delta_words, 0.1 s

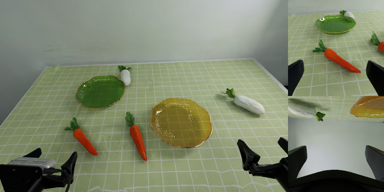R 304 379 185, -1 25 97, -100 4 -2, 101. L -264 404 173, 8 37 92, 99 3 -10, 101. Camera 535, -3 71 70, 100 4 0

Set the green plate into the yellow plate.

L close 4
